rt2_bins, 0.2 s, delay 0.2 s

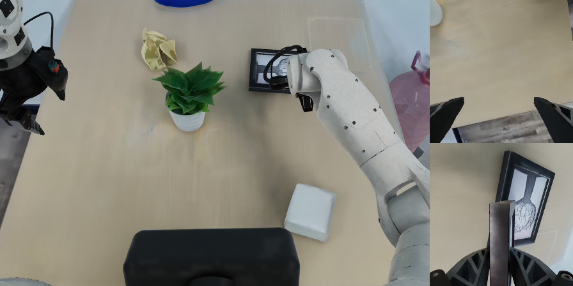R 625 -216 115, 57 -10 -81, 82 12 56, 17. L 407 317 291, 1 -1 -100, -97 26 -1, 79. Camera -6 -6 847, 53 2 -85, 1 -100 -1

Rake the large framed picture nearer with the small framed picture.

0 123 129 128 128 128 128 254 128 128 128 128 128 128 1
